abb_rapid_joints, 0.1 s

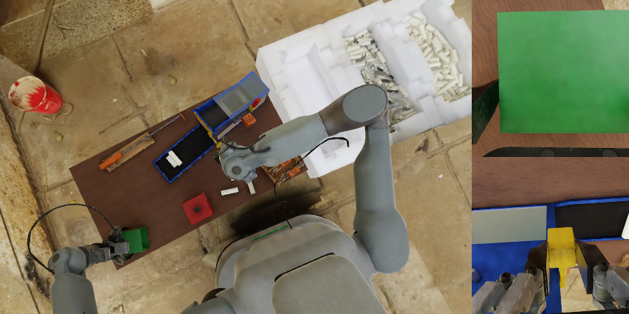R joints 33 72 -80 109 -26 9 -67, 422 50 358, 32 10 -94, -31 95 -1, 24. L joints -32 4 101 -81 -8 -35 58, 226 523 226, -8 -37 -93, -97 24 -1, 100. Camera 275 58 1493, 8 -4 -100, -38 -92 0
T_ROB_R: MoveAbsJ [32.5,72.0,-79.6,108.9,-26.2,9.2,-66.9], vmax, fine, tool0;
T_ROB_R: g_MoveTo 24.1;
T_ROB_L: MoveAbsJ [-31.6,4.2,101.5,-81.0,-7.6,-35.3,58.1], vmax, fine, tool0;
T_ROB_L: g_MoveTo 100.0;

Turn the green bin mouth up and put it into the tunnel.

T_ROB_R: g_MoveTo 0.0;
T_ROB_L: MoveAbsJ [-31.5,4.2,101.5,-81.0,-7.7,-35.2,58.1], vmax, fine, tool0;
T_ROB_L: g_MoveTo 101.4;
